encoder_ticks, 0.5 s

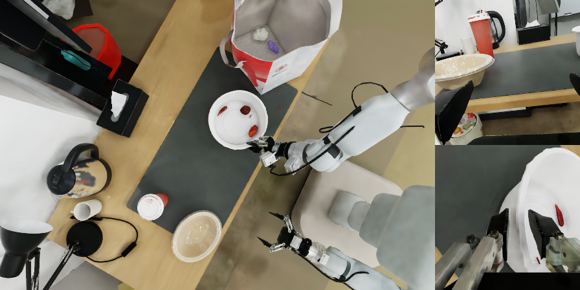R joints 53 65 -104 109 100 -24 37, 587 -36 85, 71 17 -68, 66 -51 56, 20. L joints 103 -86 -31 -131 0 0 -1, 412 215 98, 100 -3 -5, -4 -100 -8, 98. Camera 673 62 1063, 3 -5 -100, -90 -44 0
2649,2791,870,3288,3186,1774,2467,20,3219,1070,1695,557,2052,2052,2039,98

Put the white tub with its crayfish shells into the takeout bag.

2689,2779,880,3295,3192,1748,2431,0,3219,1070,1695,557,2052,2052,2039,98
